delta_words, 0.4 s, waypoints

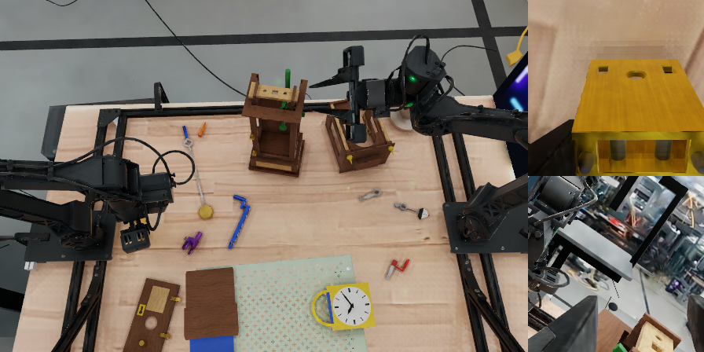R 75 670 462, -99 -11 -13, -5 -55 83, 38. L -333 919 299, -11 99 -4, 31 -1 -95, 52. Camera 1009, -3 91 41, 100 4 0

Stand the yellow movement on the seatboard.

R left 34 up 50 near 136 tipaway 6 cw 1 tipleft 11 close 1 L right 49 up 81 near 36 tipnear 11 cw 1 tipright 19 close 41
